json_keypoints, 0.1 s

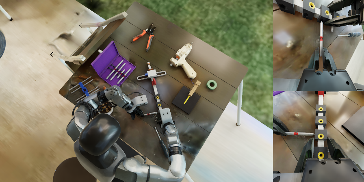R 318 -99 15, 43 57 -70, 78 -62 -3, 33. L 256 -17 18, 16 -64 -75, -58 -68 45, 7. Camera 51 -151 1237, 23 19 -96, 61 -79 -1
{"right": {"points": [267.2, -167.7, 99.2, 297.5, -82.7, 15.8, 339.0, -115.6, 14.2]}, "left": {"points": [236.6, 59.3, 108.5, 248.2, -26.7, 24.5, 263.9, -8.3, 12.2]}}

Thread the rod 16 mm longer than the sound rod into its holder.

{"right": {"points": [267.2, -167.7, 99.1, 297.7, -82.9, 15.7, 338.7, -115.3, 14.1]}, "left": {"points": [240.2, 55.8, 108.2, 255.0, -27.7, 22.7, 266.6, -14.1, 13.8]}}
